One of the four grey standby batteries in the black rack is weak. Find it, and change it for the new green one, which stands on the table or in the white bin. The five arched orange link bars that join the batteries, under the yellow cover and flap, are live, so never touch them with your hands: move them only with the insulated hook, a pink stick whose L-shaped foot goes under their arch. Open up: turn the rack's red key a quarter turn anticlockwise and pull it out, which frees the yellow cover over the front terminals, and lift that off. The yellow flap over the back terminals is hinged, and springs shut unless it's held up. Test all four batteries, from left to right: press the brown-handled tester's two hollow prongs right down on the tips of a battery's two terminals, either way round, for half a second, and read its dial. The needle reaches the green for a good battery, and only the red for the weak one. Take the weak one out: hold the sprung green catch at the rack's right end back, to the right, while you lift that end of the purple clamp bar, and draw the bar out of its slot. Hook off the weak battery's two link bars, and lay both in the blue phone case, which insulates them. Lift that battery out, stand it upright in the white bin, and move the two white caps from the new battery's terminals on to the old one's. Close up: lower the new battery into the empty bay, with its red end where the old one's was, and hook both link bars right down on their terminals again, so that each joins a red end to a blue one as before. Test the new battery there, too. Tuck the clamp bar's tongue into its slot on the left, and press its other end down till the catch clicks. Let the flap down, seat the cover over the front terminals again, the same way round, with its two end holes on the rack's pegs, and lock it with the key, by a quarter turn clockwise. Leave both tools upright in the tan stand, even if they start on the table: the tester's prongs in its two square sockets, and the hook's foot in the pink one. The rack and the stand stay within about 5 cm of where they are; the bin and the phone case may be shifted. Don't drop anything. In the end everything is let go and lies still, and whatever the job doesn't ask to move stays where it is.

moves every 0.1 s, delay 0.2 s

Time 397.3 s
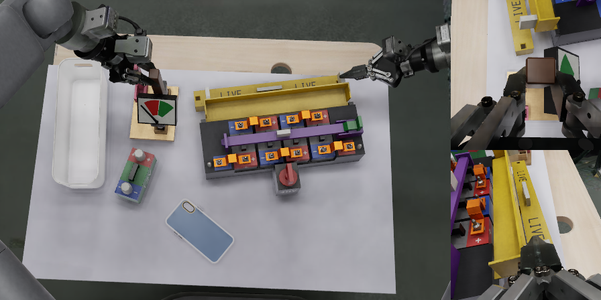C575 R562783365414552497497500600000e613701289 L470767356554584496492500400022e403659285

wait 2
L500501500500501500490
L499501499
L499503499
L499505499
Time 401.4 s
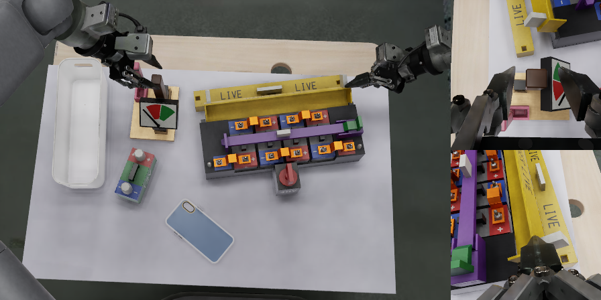C575 R565780357430571496494500600000e623680283 L471764356554584496491500400043e404658285

R500504468500496486500 L545507479500497501495
R500505473500497489500 L555509476500496501495
R501498482500499493500 L562509471499497500493e511503510
R500491490500499497500 L561510471499497501495e512507512
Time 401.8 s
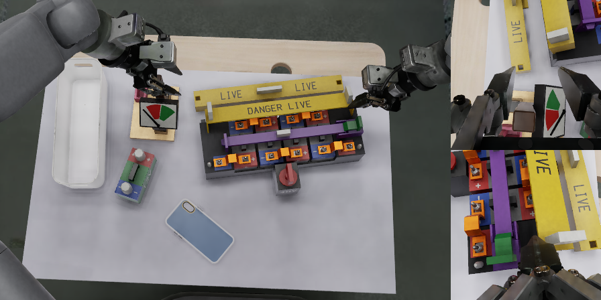C575 R566781345449586494489500599000e627666277 L484765352553585500498502400042e405656286

R501484495501500497500 L562511470499496501493
R501480495501500496500 L563510470500496500495
R500484493501500493500 L557511472500497500493
R501492490501500490500 L553511473499497501495
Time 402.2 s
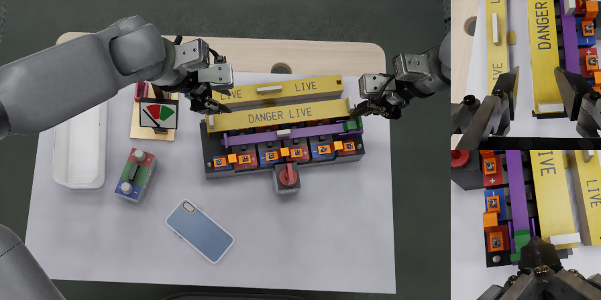C575 R566777341455589494488501599000e628661274 L509769344552586504505501400034e411657291

R499505491501500492500 L543508479499497501494
R497514494501499496500 L535506482
R500517496 L522504490500499500500
R500515496 L514503493
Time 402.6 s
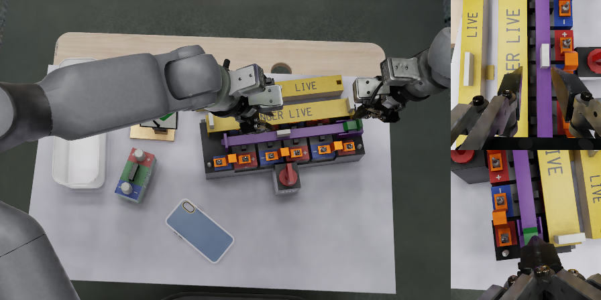C575 R567777339465594497488499599000e628656273 L530773335551586506511501401027e421660298

R500508499 L505501497e509493502
R500504500 L502501499e507492500
L498501502
L499500502
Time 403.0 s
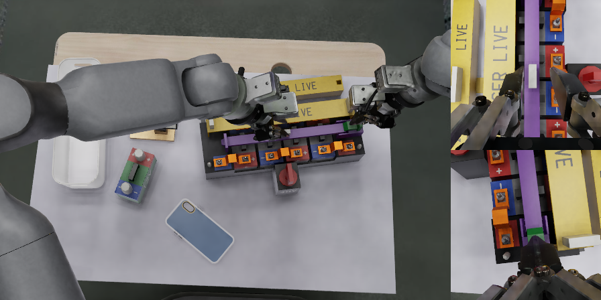C575 R566780337466594496488500599000e627658274 L534774333551586506511500401027e425660300

L499499502
L499499502
hold
hold
hold
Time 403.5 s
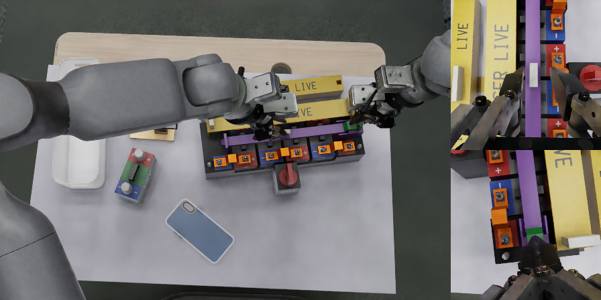C575 R566781338466594496488500599000e627658274 L534774333551586506511501401027e426659300

R505499500 L500505500
R509499501 L501510501
R511499501 L500520500500499501500
R512499502 L500527500
R509499502 L500523498
R506500501 L499516499
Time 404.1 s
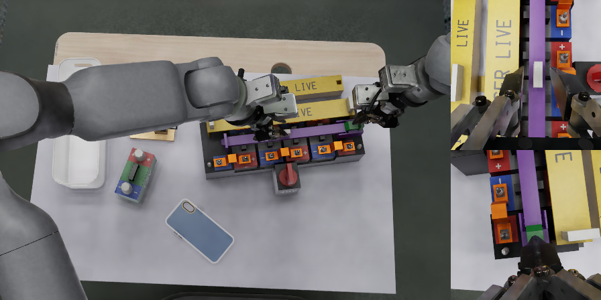C575 R568781338465594496488500599000e627658274 L534778334550586507512501401027e427661301

R504500501 L500507500500500500474e504500501
R504500501 L500503499500500500474e504497501
R504500501 L500501499500500500482
R504500501 L500500500500500500492
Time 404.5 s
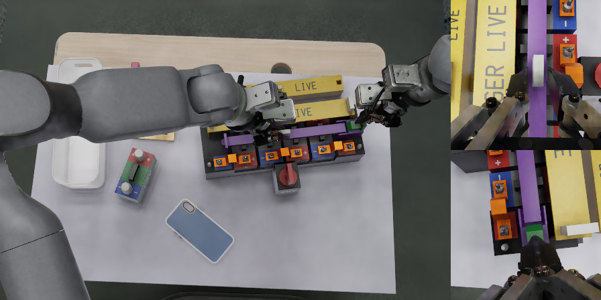C575 R569781338465594496488500599000e628658273 L534784334550586507512501401013e428664302

R504500501 L500500500500501500492
R504500501 L500500499500501500492
R504500501
R503500500
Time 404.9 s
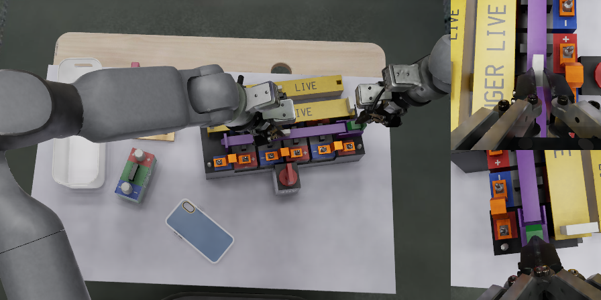C575 R569781338465594496488500599000e628658273 L534784333550586507512501401009e429664302

R503500500
R503500500
R503501500
R503501500
R503501500
R503501500
R503501500 L499500500
R503501500 L498499500
R503501500
R503501500
R503501500 L499498500500499497492
R503501500 L499495500500499494492
R503501500 L498494500500499493492
